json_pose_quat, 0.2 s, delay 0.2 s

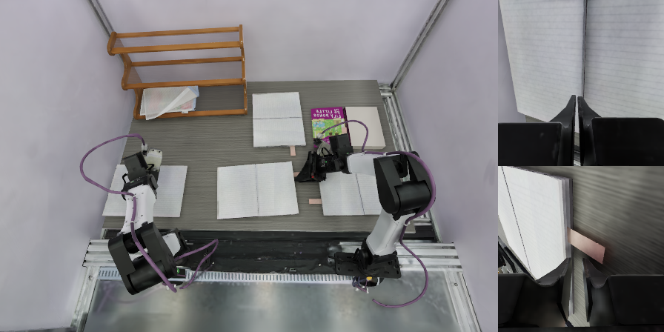R 299 -100 17, 18 74 -65, 10 -67 -73, 11. L 216 458 68, 49 38 -79, 5 -91 -41, 0. Camera -154 23 949, 47 7 -88, 6 -100 -5
{"right": {"position": [0.299, -0.100, 0.017], "rotation": [0.404, -0.909, -0.010, -0.102], "gripper": 0.011}, "left": {"position": [0.216, 0.458, 0.068], "rotation": [0.207, -0.945, 0.027, -0.251], "gripper": 0.000}}

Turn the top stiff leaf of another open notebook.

{"right": {"position": [0.281, -0.091, 0.014], "rotation": [0.385, -0.920, 0.006, -0.071]}, "left": {"position": [0.215, 0.458, 0.068]}}
